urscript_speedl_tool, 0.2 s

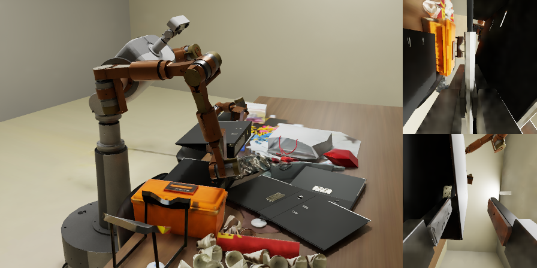R 83 593 1539, 16 0 99, -7 -100 2, 36. L 129 654 1823, -33 1 -94, 12 -99 -5, 2. Base. Camera 902, 0 34 94, 100 0 0

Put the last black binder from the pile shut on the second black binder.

speedl(in_tool([-0.002, 0.001, -0.061, 0.00, 0.00, 0.00]), a=5) # right
rq_move(147) # right
speedl(in_tool([0.000, 0.000, 0.000, 0.00, 0.00, 0.00]), a=5) # left
rq_move(255) # left
set_base([0.000, 0.000, 0.00])
